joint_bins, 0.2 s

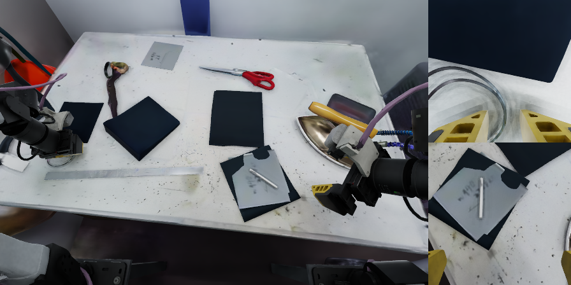R joints 4 53 45 -54 -25 -44, 211 -225 152, 40 46 -80, 80 -59 6, 94. L joints 23 104 62 -40 2 10, 314 436 13, 14 2 -99, 22 -98 1, 25. Camera 53 -2 555, 48 3 -88, 2 -100 -2

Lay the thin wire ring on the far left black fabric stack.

128 128 128 128 128 128 255 128 126 129 125 128 128 1
